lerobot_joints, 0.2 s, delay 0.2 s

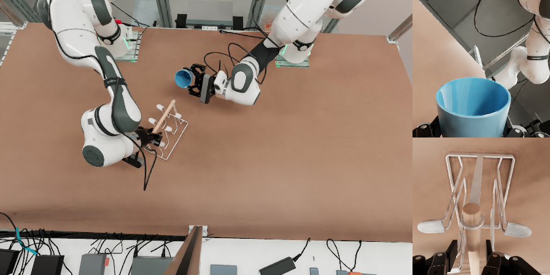R joints 21 50 -4 -63 27 86 37, 575 -205 170, -52 26 -82, -42 -91 -2, 42. L joints -21 33 -26 -116 -95 120 97, 308 -94 206, -38 -92 -14, -64 14 76, 74. Camera 893 18 1030, -33 0 -94, -3 100 1
{"right_j1.pos": 21.2, "right_j2.pos": 49.6, "right_j3.pos": -3.7, "right_j4.pos": -62.9, "right_j5.pos": 26.8, "right_j6.pos": 85.9, "right_j7.pos": 37.4, "right_grip.pos": 48, "left_j1.pos": -20.6, "left_j2.pos": 33.4, "left_j3.pos": -26.1, "left_j4.pos": -115.7, "left_j5.pos": -94.9, "left_j6.pos": 120.4, "left_j7.pos": 97.1, "left_grip.pos": 84}

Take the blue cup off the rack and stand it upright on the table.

{"right_j1.pos": 21.0, "right_j2.pos": 48.7, "right_j3.pos": -3.8, "right_j4.pos": -60.9, "right_j5.pos": 26.8, "right_j6.pos": 83.1, "right_j7.pos": 38.4, "right_grip.pos": 47, "left_j1.pos": -26.9, "left_j2.pos": 41.6, "left_j3.pos": -25.9, "left_j4.pos": -108.1, "left_j5.pos": -99.1, "left_j6.pos": 127.3, "left_j7.pos": 130.0, "left_grip.pos": 39}
